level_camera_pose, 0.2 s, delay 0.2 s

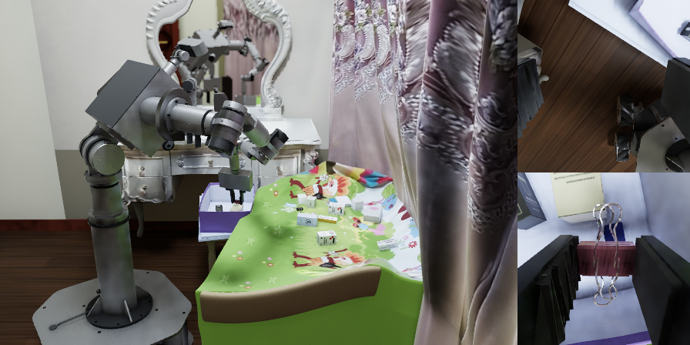R -96 824 1889, 4 96 29, 96 5 -28, 31. L -323 640 2182, -1 100 -1, 60 0 -80, 72. Camera 852, 0 34 94, 100 0 0
R476706722504596529596505472031 L419660795499600499560500420072

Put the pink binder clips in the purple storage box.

R463720723502594534600501494030 L420660795499600499560500420072
